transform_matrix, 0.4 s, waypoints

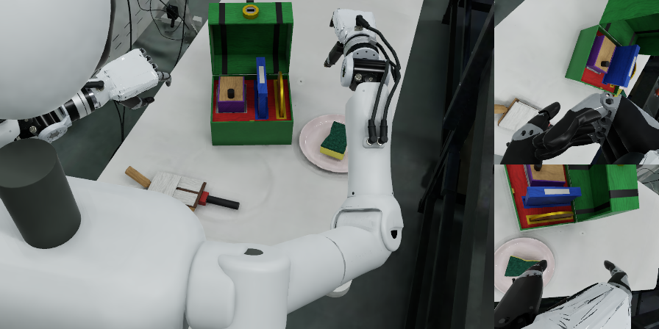R 650 -252 262, 45 28 -85, 88 3 47, 80, tips 10 83 189, 10 185 201, -6 116 148, -24 121 145, -43 126 152. L 484 76 213, 44 -39 -81, 48 -66 58, 39, tips 36 99 188, 39 168 198, 43 120 148, 60 122 142, 74 130 132. Camera -249 -266 938, 62 13 -77, 21 -98 0
right matrix: -0.158 0.880 0.447 0.650 0.959 0.030 0.281 -0.252 0.234 0.473 -0.849 0.262; gripper: 0.080; thumb: 0.010 0.083 0.189; index: 0.010 0.185 0.201; middle: -0.006 0.116 0.148; ring: -0.024 0.121 0.145; little: -0.043 0.126 0.152
left matrix: 0.759 0.480 0.439 0.484 0.642 -0.660 -0.390 0.076 0.103 0.578 -0.809 0.213; gripper: 0.039; thumb: 0.036 0.099 0.188; index: 0.039 0.168 0.198; middle: 0.043 0.120 0.148; ring: 0.060 0.122 0.142; little: 0.074 0.130 0.132

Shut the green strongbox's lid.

right matrix: -0.158 0.880 0.448 0.650 0.959 0.030 0.280 -0.252 0.233 0.474 -0.849 0.263; gripper: 0.085; thumb: 0.010 0.083 0.190
left matrix: 0.757 0.491 0.431 0.480 0.650 -0.633 -0.420 0.089 0.067 0.598 -0.798 0.215; gripper: 0.046; thumb: 0.036 0.100 0.188
